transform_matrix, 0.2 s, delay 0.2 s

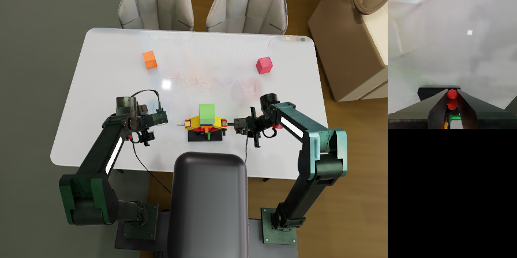R 351 -152 77, 0 41 -91, -100 -3 -1, 13. L 352 248 152, 37 -18 -91, 91 27 32, 63. Camera 46 49 949, 34 2 -94, 3 -100 -1
right matrix: 0.035 -0.999 -0.004 0.351 -0.912 -0.034 0.408 -0.152 -0.408 -0.010 -0.913 0.077; gripper: 0.013
left matrix: -0.188 0.908 0.374 0.352 0.944 0.272 -0.185 0.248 -0.269 0.318 -0.909 0.152; gripper: 0.063

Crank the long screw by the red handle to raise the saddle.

right matrix: 0.043 -0.999 -0.014 0.356 -0.907 -0.045 0.419 -0.152 -0.419 -0.006 -0.908 0.115; gripper: 0.000
left matrix: -0.189 0.908 0.373 0.352 0.944 0.272 -0.185 0.248 -0.270 0.318 -0.909 0.152; gripper: 0.064
